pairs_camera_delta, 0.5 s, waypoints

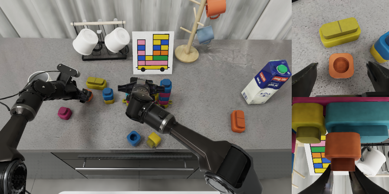R -15 -52 696, 2 -36 93, -100 -3 1, 24. L -262 -24 750, 25 -6 97, 91 35 -22, 65. Camera 697, 1 -55 -84

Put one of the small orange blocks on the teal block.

R: position x=+0 y=+6 z=+10 rotation rx=+0.6 ry=+0.3 rz=-0.2 grip=-24 | L: position x=+0 y=+0 z=+0 grip=-1
